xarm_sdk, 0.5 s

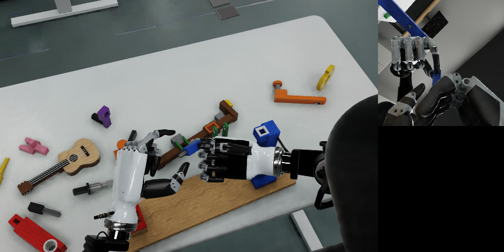R 368 58 237, 26 67 70, 60 46 -66, 14, tips -46 127 177, -52 166 196, -52 124 145, -72 130 134, -91 136 124. L 363 91 240, 12 -98 18, 71 21 67, 57, tips 51 102 185, 53 191 195, 55 125 144, 76 130 135, 96 133 126. Camera -14 172 858, 56 -15 -82, -26 -97 0
right.set_servo_cartesian([368.5, 58.1, 237.2, -43.2, -16.3, -37.7])
right.set_gripper_position(126)
right.move_thumb(-45.7, 126.7, 177.1)
right.move_index(-52.1, 166.2, 195.7)
right.move_middle(-52.4, 124.5, 144.9)
right.move_ring(-71.6, 130.1, 133.8)
right.move_little(-90.9, 136.1, 123.7)
left.set_servo_cartesian([362.9, 91.4, 240.0, 74.8, 46.1, -4.0])
left.set_gripper_position(517)
left.move_thumb(50.5, 101.7, 185.4)
left.move_index(53.4, 190.7, 195.2)
left.move_middle(55.0, 125.0, 144.0)
left.move_ring(75.9, 129.7, 135.3)
left.move_little(96.2, 133.3, 126.4)

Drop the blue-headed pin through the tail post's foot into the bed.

right.set_servo_cartesian([353.3, 51.2, 242.1, -42.0, -23.1, -37.8])
right.set_gripper_position(0)
left.set_servo_cartesian([359.1, 113.8, 231.9, 76.3, 46.7, -3.4])
left.set_gripper_position(566)
left.move_thumb(50.6, 102.2, 185.5)
left.move_index(53.5, 190.0, 195.3)
